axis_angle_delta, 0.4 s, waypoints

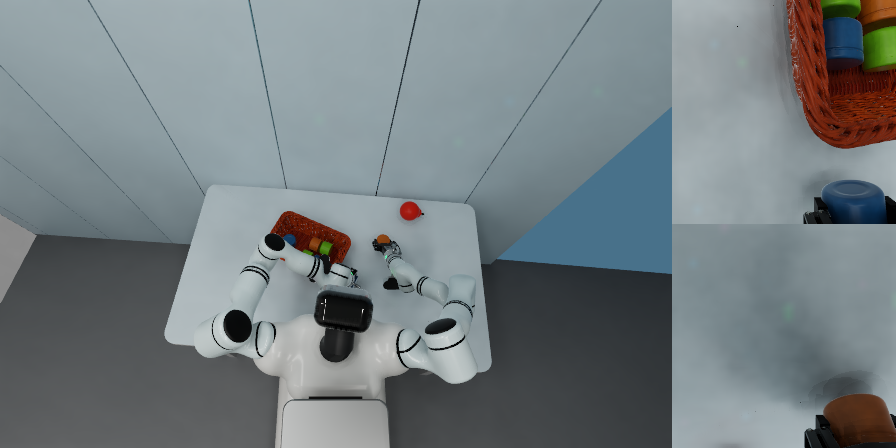R 477 -172 39, 71 12 -69, -8 99 9, 51. L 294 -44 78, 30 -15 -94, 84 -44 33, 51. Camera -123 7 1336, 46 1 -89, 6 -100 2

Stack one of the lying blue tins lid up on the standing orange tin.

right position: -0.2 0.2 -1.0; rotation: -0.58 -0.41 0.70 8.1; gripper: 1.0
left position: -0.2 -0.2 -1.6; rotation: -0.83 0.56 -0.03 0.4; gripper: 1.1
